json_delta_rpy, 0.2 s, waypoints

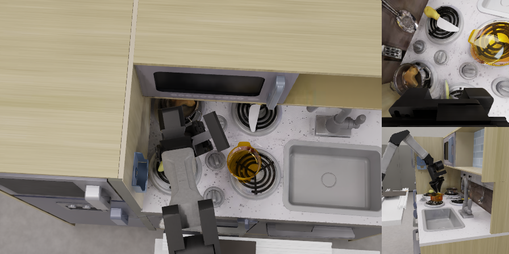R 418 80 40, 35 -25 -90, -87 -44 -22, 24. Camera 91 35 1475, 26 1 -97, 6 -100 0

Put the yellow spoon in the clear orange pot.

{"arm": {"position": {"x": -1.8, "y": -1.0, "z": -1.2}, "rotation": {"roll": 0.0, "pitch": 0.4, "yaw": 0.3}, "grip": 0.18}}
